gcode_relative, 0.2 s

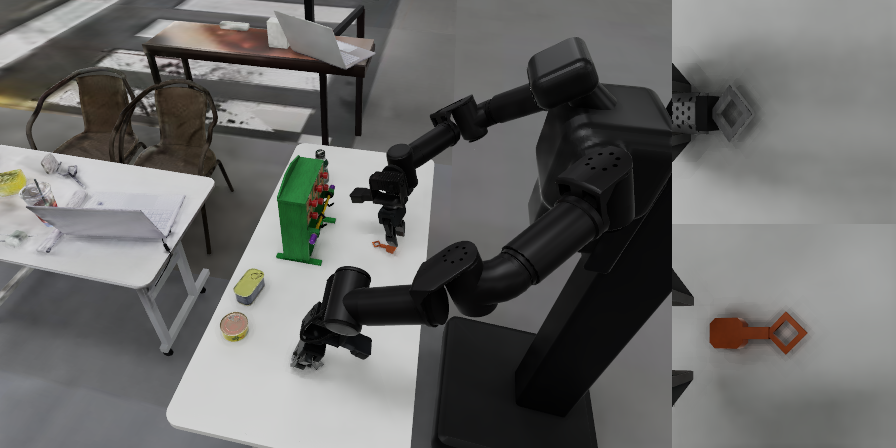R 379 -39 62, -24 7 -97, -28 -96 0, 46. L 561 411 18, 41 6 -91, -14 99 0, 28. Camera 330 950 1042, 17 -70 -69, -97 -24 0

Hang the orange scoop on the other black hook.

T1 G91 G1 X4.0 Y0.4 Z-14.9 A0.0 B0.0 C0.0 S46.2
T2 G91 G1 X0.0 Y0.0 Z0.0 A0.0 B0.0 C0.0 S0.0
